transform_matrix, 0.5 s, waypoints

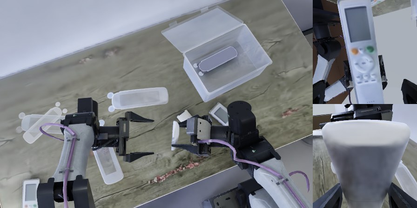R 229 -87 198, 44 85 -30, 90 -44 7, 51. L 257 -15 181, -31 -92 -24, 91 -36 19, 83. Camera 72 38 1047, 29 -12 -95, -37 -93 0
right matrix: 0.076 0.895 0.439 0.229 0.299 -0.440 0.847 -0.087 0.951 0.066 -0.301 0.198; gripper: 0.051
left matrix: 0.267 0.911 -0.315 0.257 0.160 -0.364 -0.918 -0.015 -0.950 0.195 -0.243 0.181; gripper: 0.083

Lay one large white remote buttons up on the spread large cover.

right matrix: -0.080 0.908 0.412 0.227 0.258 -0.381 0.888 -0.067 0.963 0.177 -0.203 0.226; gripper: 0.047
left matrix: 0.273 0.906 -0.322 0.257 0.160 -0.373 -0.914 -0.015 -0.949 0.198 -0.247 0.181
